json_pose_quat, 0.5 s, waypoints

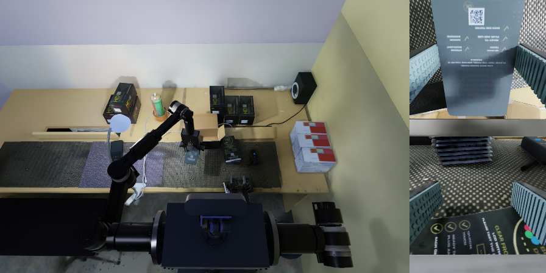R 396 -153 21, 93 -1 -37, -1 -100 0, 70. L 509 114 146, 0 0 -100, 19 98 0, 73. Camera -106 18 1300, 53 2 -85, 1 -100 -2
{"right": {"position": [0.396, -0.153, 0.021], "rotation": [0.003, 0.826, -0.001, 0.563], "gripper": 0.070}, "left": {"position": [0.509, 0.114, 0.146], "rotation": [0.002, -0.096, -0.995, 0.002], "gripper": 0.073}}

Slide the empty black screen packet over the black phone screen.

{"right": {"position": [0.394, -0.168, 0.020], "rotation": [0.008, 0.826, -0.008, 0.564]}, "left": {"gripper": 0.069}}
